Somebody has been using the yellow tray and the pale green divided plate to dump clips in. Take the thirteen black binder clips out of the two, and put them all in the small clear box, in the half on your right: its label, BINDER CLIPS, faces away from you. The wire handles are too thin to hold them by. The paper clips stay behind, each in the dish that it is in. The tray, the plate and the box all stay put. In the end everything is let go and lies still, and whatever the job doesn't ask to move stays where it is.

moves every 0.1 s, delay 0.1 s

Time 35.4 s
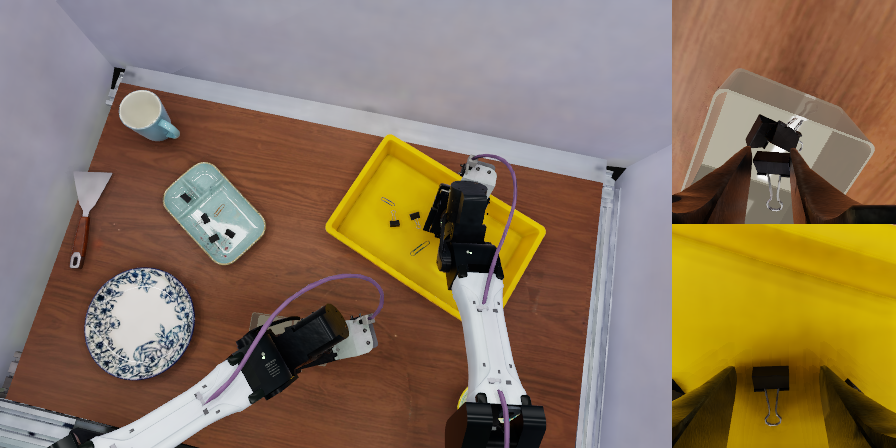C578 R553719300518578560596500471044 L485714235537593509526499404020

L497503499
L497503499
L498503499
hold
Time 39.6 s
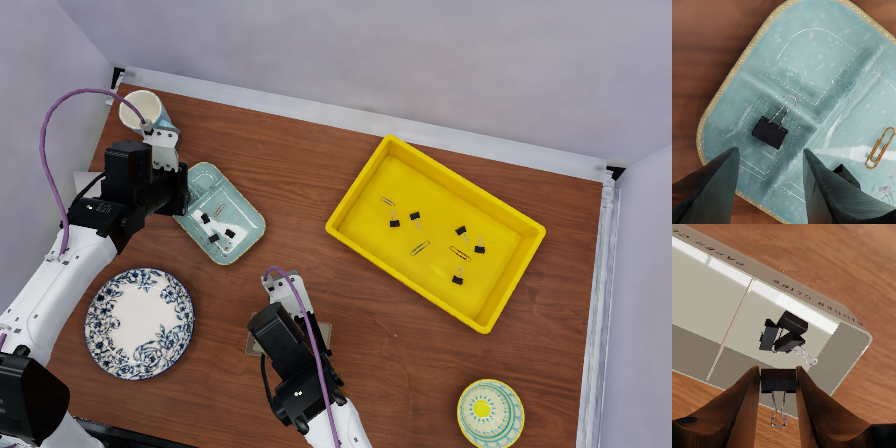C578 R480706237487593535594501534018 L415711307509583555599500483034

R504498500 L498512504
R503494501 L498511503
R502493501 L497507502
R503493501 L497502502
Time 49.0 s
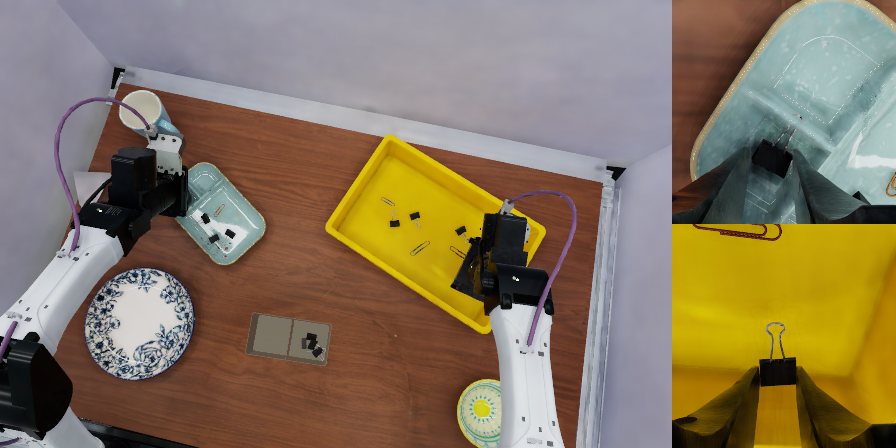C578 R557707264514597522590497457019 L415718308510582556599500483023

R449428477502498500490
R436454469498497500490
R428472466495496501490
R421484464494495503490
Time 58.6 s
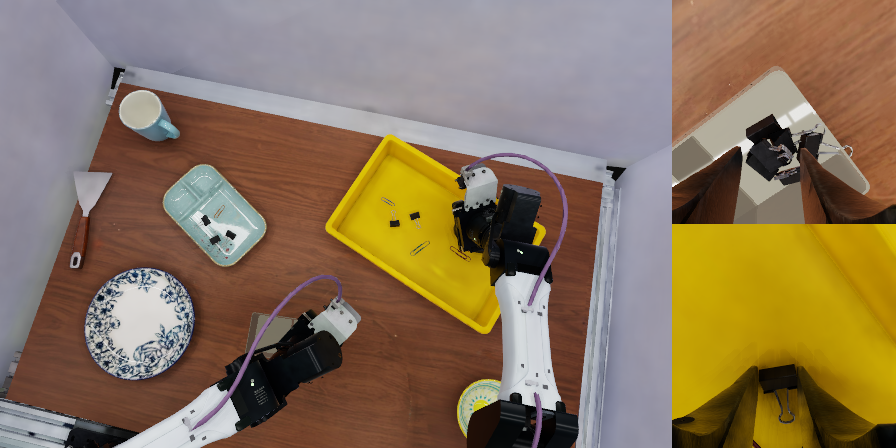C578 R559719294482583553595500532020 L484714236534587536571501430031

R499499500500500500481 L496469498
R498488495498500501490 L491454495498499503515
R497477490496500501490 L487444494496498506515
R491452487497499500490 L486432497496496507511
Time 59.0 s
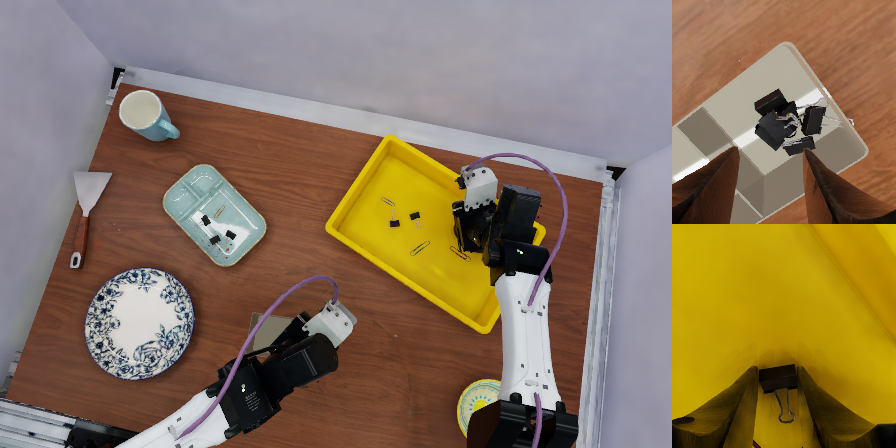C578 R559719293482583552595501532020 L482707235532588535571502430040

R486428488500498499490 L482428499496495507500
R476419483502496497490 L480432504495497505500
R467416475503494494490 L481438510494500502500
R448423465503489493490 L474458523494501501500
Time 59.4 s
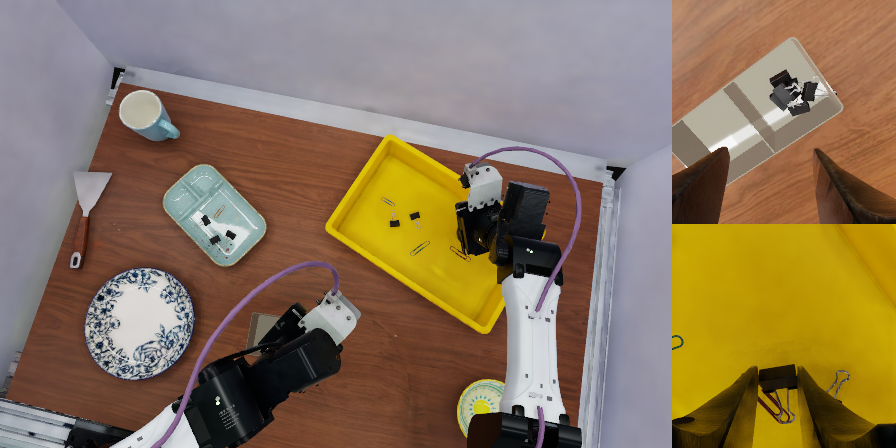C578 R558710290482586548595502532020 L481683237531588535573502431046

R435437459502486494490 L471474533494502501500
R427458451499484494490 L466494548495501501500
R426473448498483495490 L465505559496500501500
R427483444496484495490 L467520566497499500500
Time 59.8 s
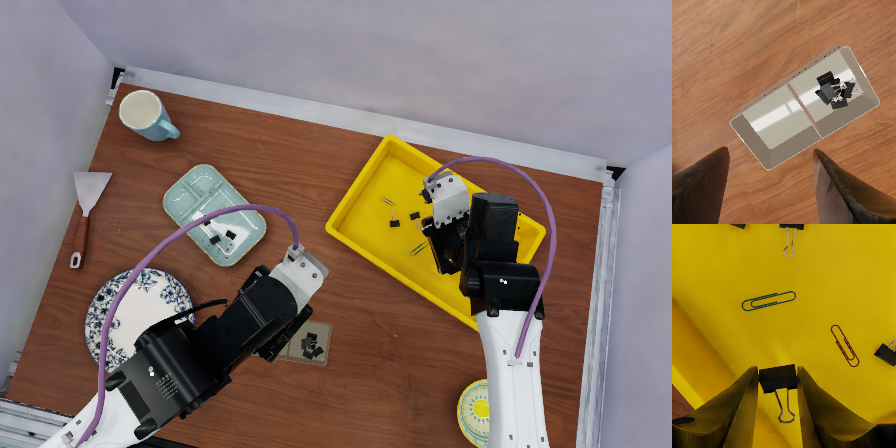C578 R538694278480586546590497544020 L471671251532588536576499435046

R428485442496484496490 L469529569499499499500
R428484444497486496490 L472544565500499499500
R428484443497487497490 L476553563502499497500
R427492447497489497490 L477566557501499498500
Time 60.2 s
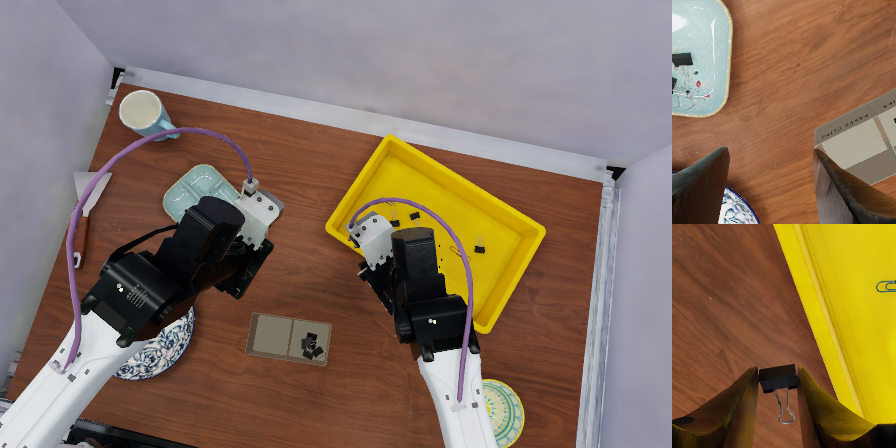C578 R515693261476590536580497560020 L456678271527589537581500441046

R427500449497489497490 L477573554500500498500
R432510456499491498490 L482570548500500498500
R437516463502493500490 L485566541500500498500
R453521476505496502490 L493555530
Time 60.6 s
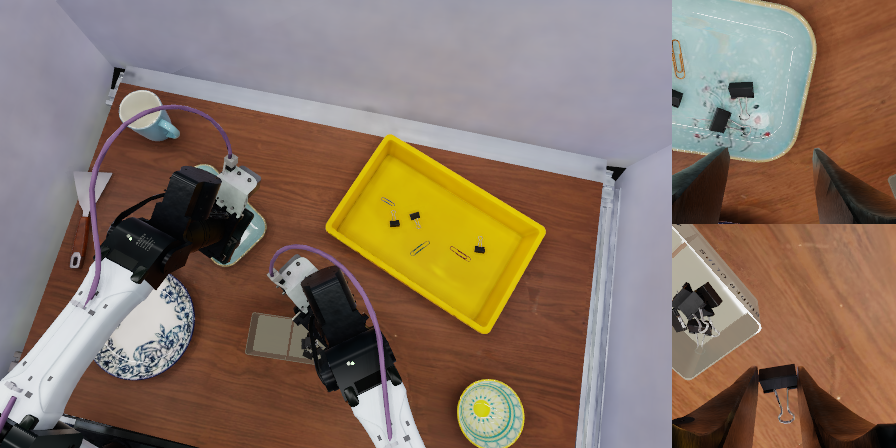C578 R491698244474593526569499572020 L444698285524590536584500445046

R464523487507498504490 L498548521501502497500
R479520497506500504490 L502540512500502498500
R487516502506500503490 L505534507
R491509504505501503490 L505530503498502498500
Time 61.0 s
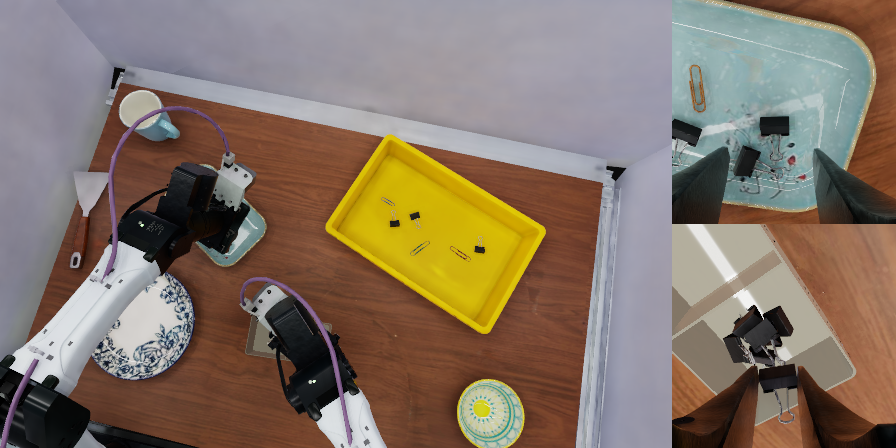C578 R483709236474594524566499575020 L441710289523591536584500446046

R494509501503500501490 L505528501498501498500
R495507498500499501490 L504525500497500500500
R494506496499498502490 L502524499497499501500
R494504496 L502521499
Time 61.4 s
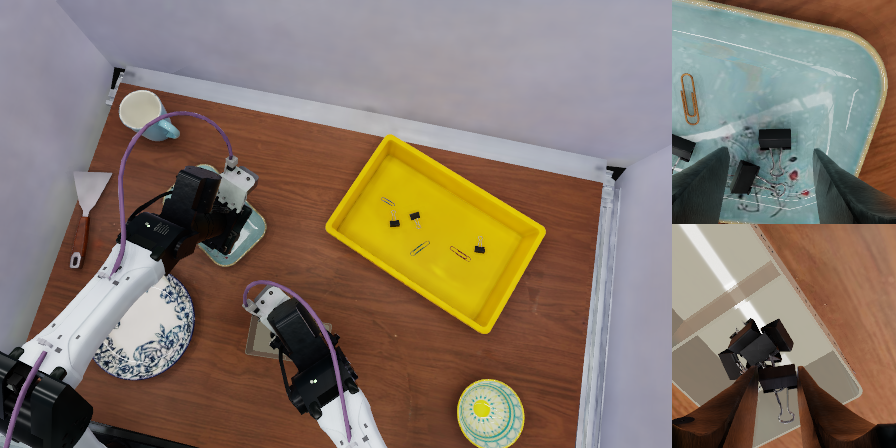C578 R482713237473593526566498575020 L440714289523591535584500445046

R495504496 L502518499
R495502497 L503517500
R494500498 L503516500
R494500498 L503516500
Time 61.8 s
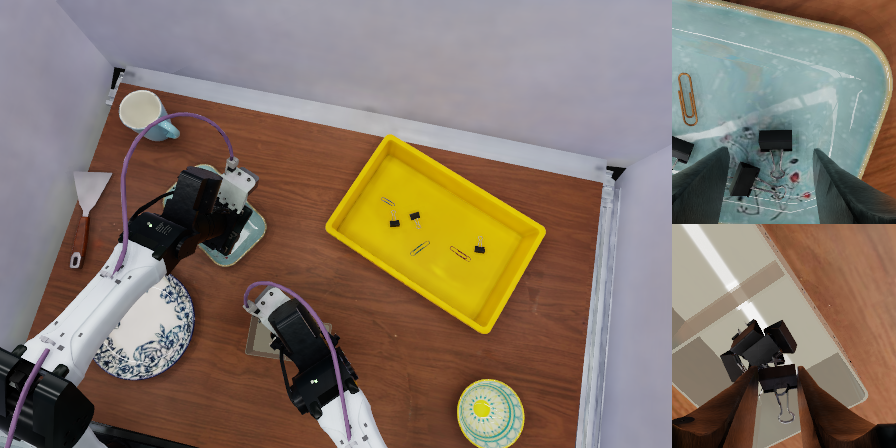C578 R482714236473593525566499575020 L440715289522591535584500445046

R495500498 L503516500
R495500498 L503515499
R496500498 L503510499
R496500499 L503503499
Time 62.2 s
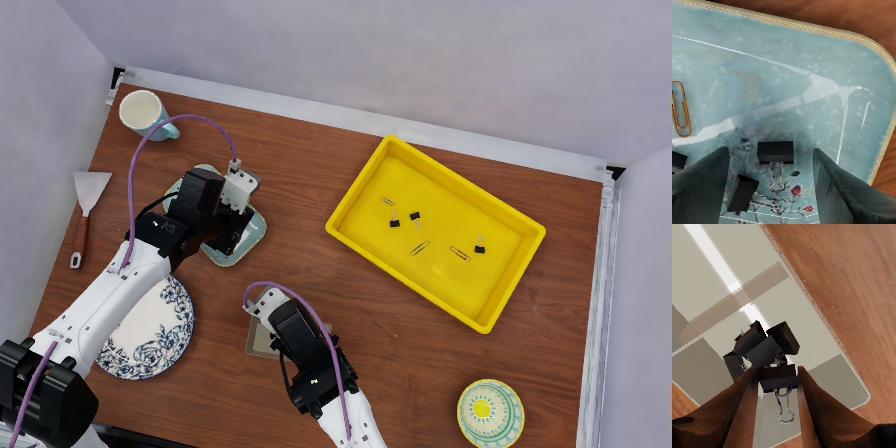C578 R482714236472593525565500576020 L440719289522592533584500446046

R497500499 L503500500
L502501499
hold
hold
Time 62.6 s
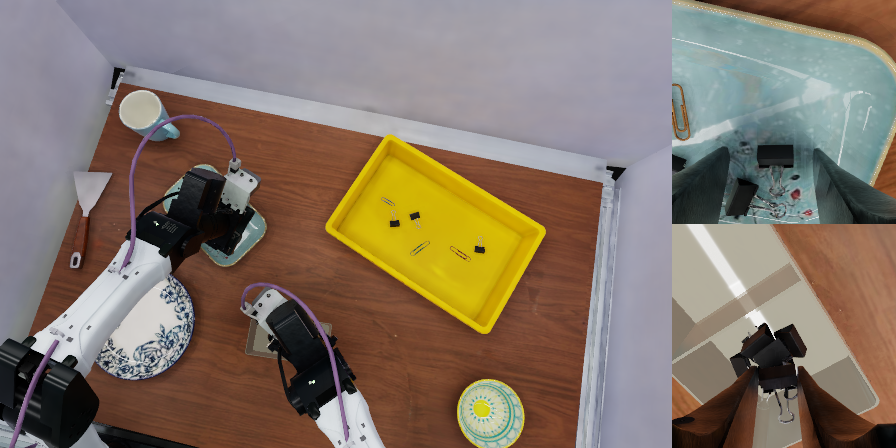C578 R481714235471593524565500576020 L440719290522592534584500446046

hold
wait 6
R500499501500500500514 L500501499500500500460
R500499501500500500511 L500501500500500500460
R500499501500500500510 L500500500500500500467
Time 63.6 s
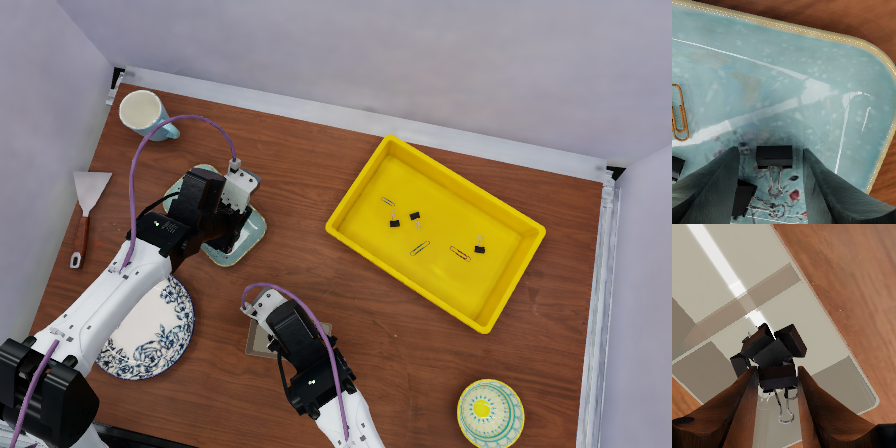C578 R481714235471593524565500576025 L441719289522592534584499446027

R500498501 L499500500500500501482
R504484498 L499499500500500501482
R508470494499501499500 L499499500500500501482
R516463502498503498517 L497483495
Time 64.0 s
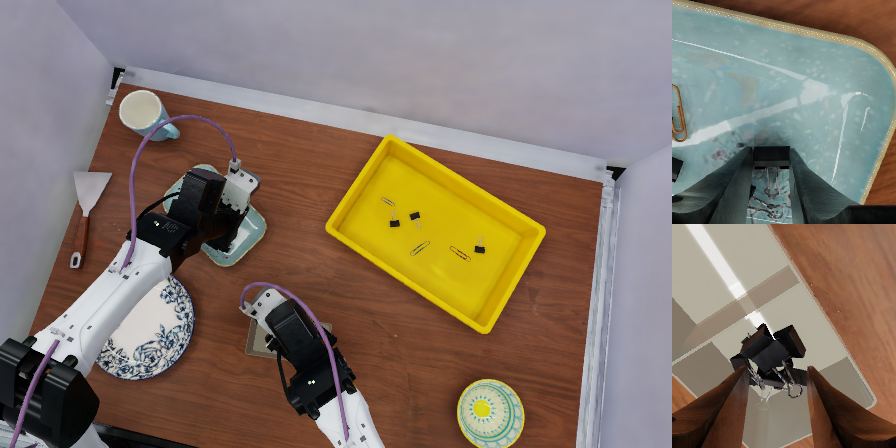C578 R481713236471593524565500576030 L441719289522592534584499446019

R525458512498505499517 L496467489498500501490
R535456536503510503512 L499449484497501502490
R544461554507515506500 L503431479497502502490
R555473566509522507500 L517427476502504502490
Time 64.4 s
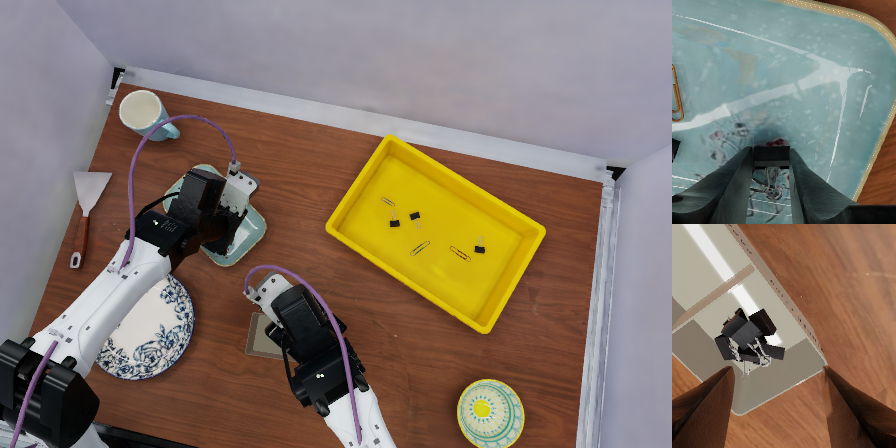C578 R485701243471592527569500572047 L439717287519594529584499447019

R558484571510526507500 L527432468504506502490
R563497572510529504500 L538454449500511504490
R567502574510532502500 L546473437497515506490
R567503574510532502500 L550481429495518506490
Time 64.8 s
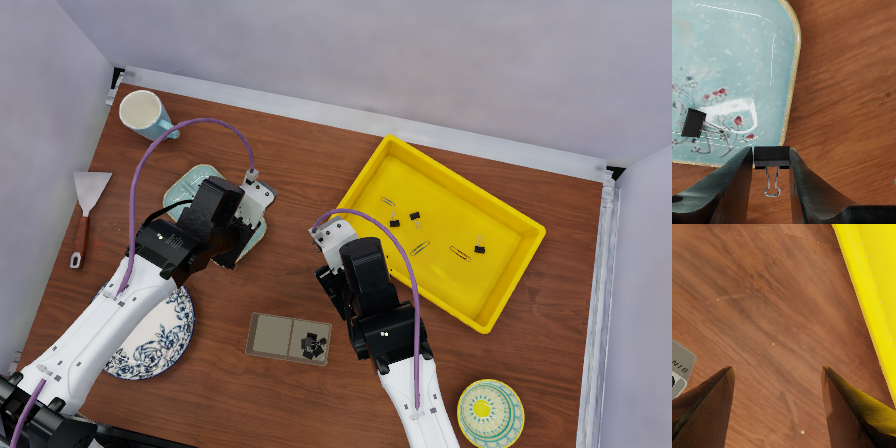C578 R504696265475587543586499552047 L449705277518595527579502439019

R566501574511531503500 L551482423494519506490
R562506573512528504500 L549480423495518506490
R559511571512525504500 L547479425496516505490
R549521561511520504500 L546479439499512502490
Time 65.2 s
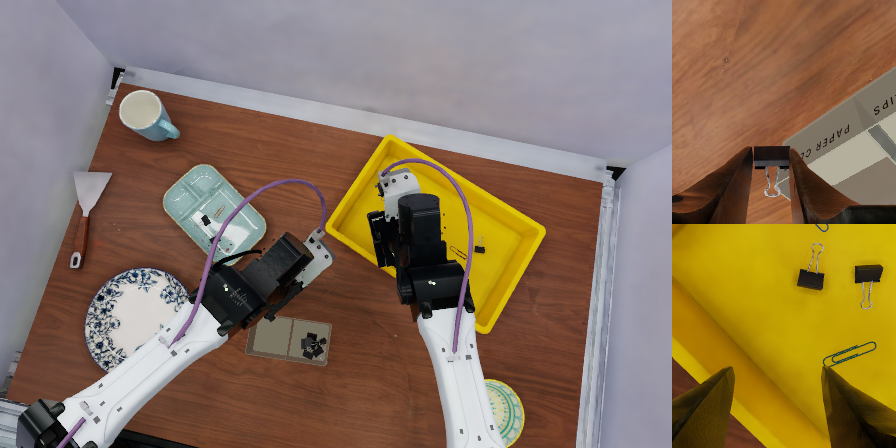C578 R524699287487582556597498525047 L468705254516597516562502422019

R542527552511516503500 L547481453501509498490
R528530535508509502500 L538494472502505496490
R519527525506504501500 L528508485502502495490
R510520517505502500500 L514518496502500497490
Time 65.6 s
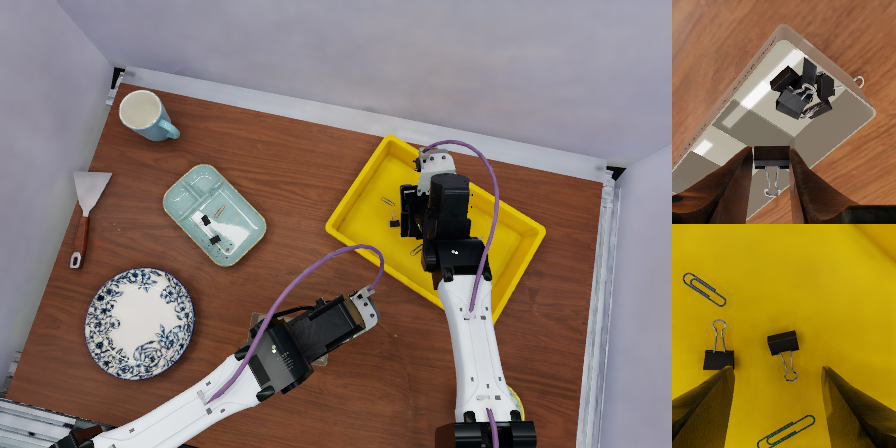C578 R536710300493579561599500511047 L483703237518597513551502414019

R507515511504501500500 L508522500502499497490
R506512507504501500500 L503520500501499499490
R507513503502501500500 L501516500
R503516498500500500500 L500510499499500499490
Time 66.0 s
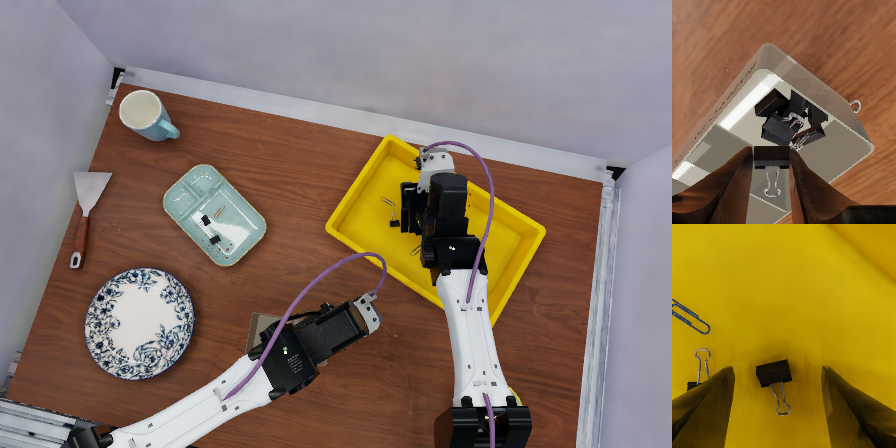C578 R537715303494577563599500511047 L484711236518598513551502414019

R499516497499499501500 L500506497497501498490
R499513497 L501501498497501498490
R501510498 L502499498
R502509498 L502498498
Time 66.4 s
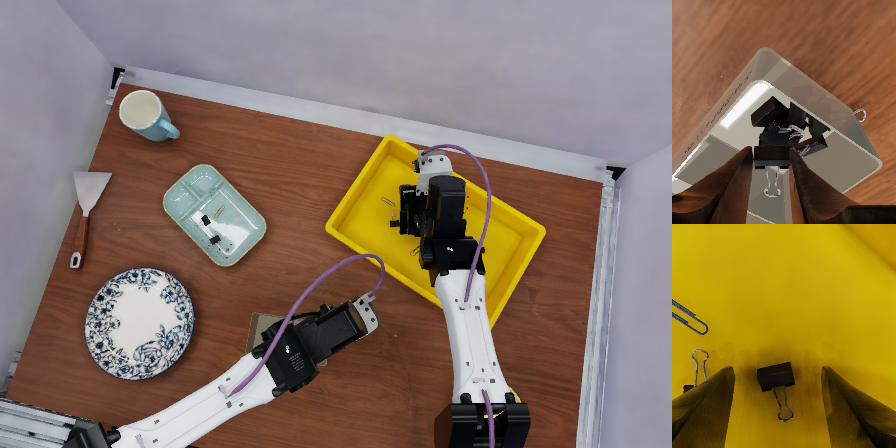C578 R536717302493577563599500511047 L483714236517598512551502414019

R502508499 L502497498
R503508498 L502496498
R503508498 L502496499
R503507498 L501496499
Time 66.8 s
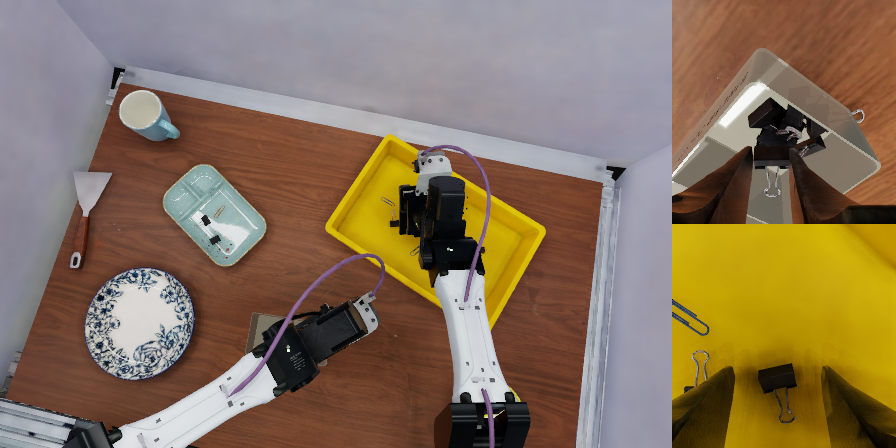C578 R536718302492577563599501511047 L483714235517598511551501414019

R503503500 L501496500
R502500501 L500496501
L500496501
L500496502
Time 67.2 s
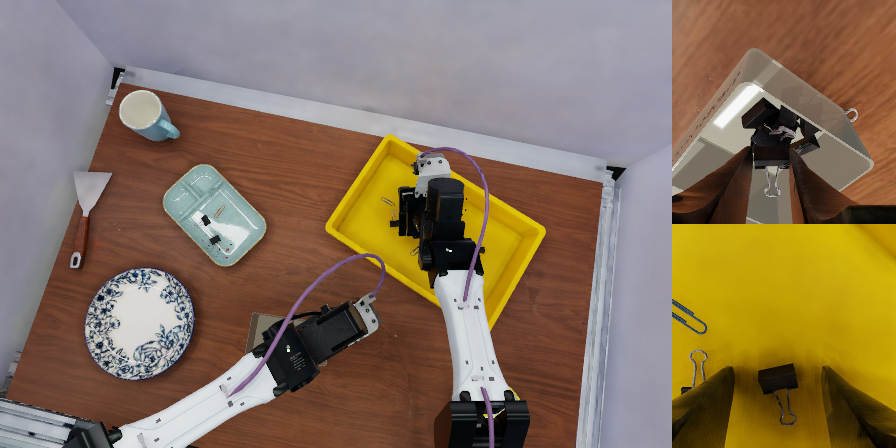C578 R536719302492577563599501512047 L484714235518598510551499414019

L500496502
L500496502
L500496502
R500501499499500499460 L500496502501500500514
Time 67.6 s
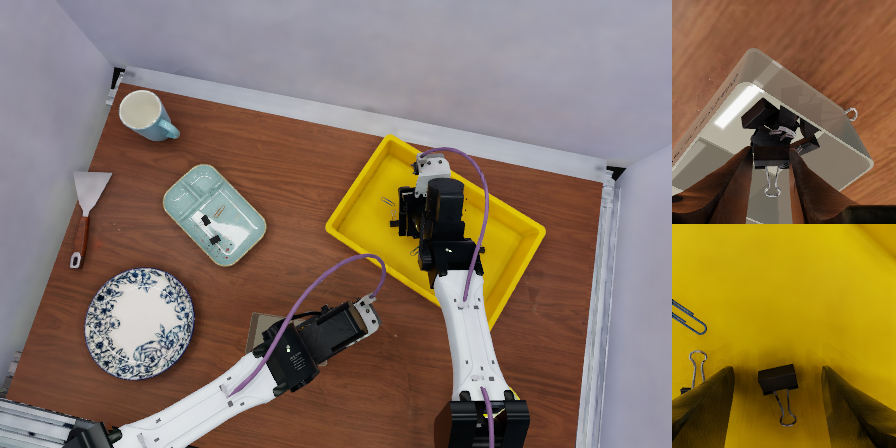C578 R536719302492577563599501512047 L484714235518598510550499414019

R500501500499500499460 L500496501501500500512
R500500499499500499465 L500496501501500500511
R502500500499500499480 L500496501
R502500500499500499480 L496485499500499501500
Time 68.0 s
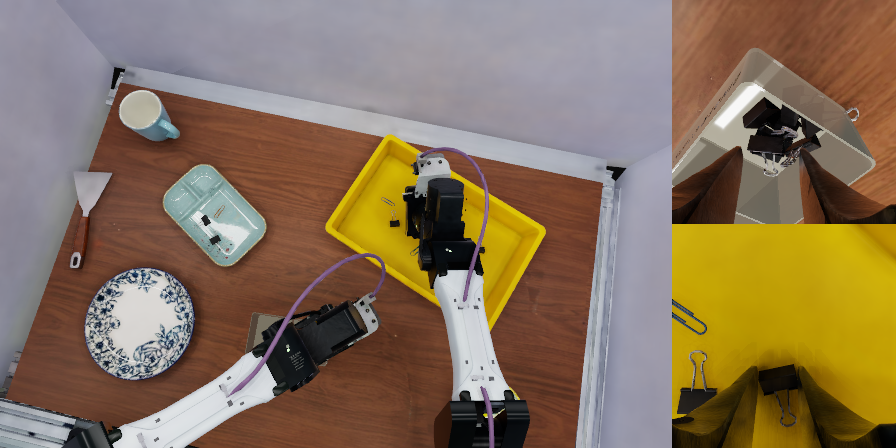C578 R536719302492577563599501512020 L484714235518598510550499414030

R501500500499500500480 L491474498500499502500
R501486495498500500490 L487459508503495500500
R500474491497500500490 L483448518507490498500
R497455489 L476455535510483495504
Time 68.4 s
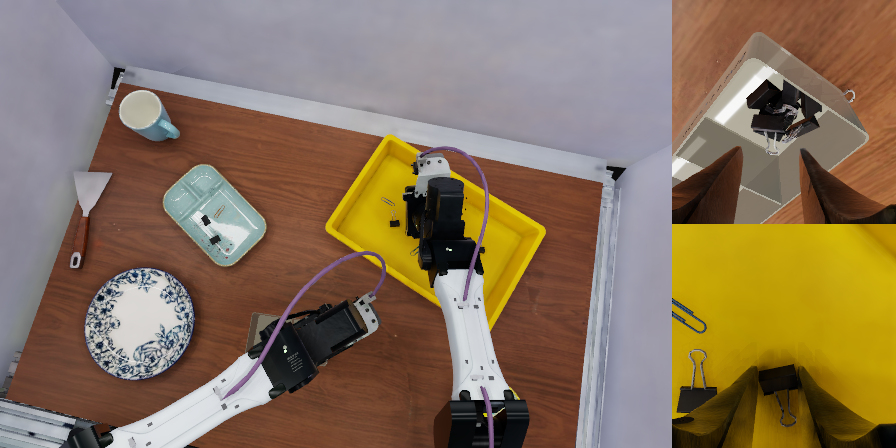C578 R536719301492579561599501512020 L482708235518598510551500414030

R493436490 L471468547512477493500
R483424483503496499490 L457486556512468493500
R474416473504493499490 L447501561511461493500
R459420458504489499490 L439511563510455494500
